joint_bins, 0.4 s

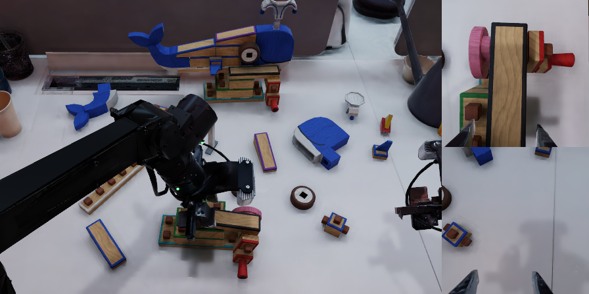R joints -11 74 60 -40 -9 -13, 342 -335 168, 57 6 -82, 11 -99 1, 40. L joints -34 116 104 -62 16 57, 349 14 123, 2 -38 -93, -100 3 -3, 47. Camera 6 2 707, 64 0 -77, 1 -100 1

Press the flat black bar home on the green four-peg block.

128 128 128 128 128 128 115 131 124 125 125 123 131 132
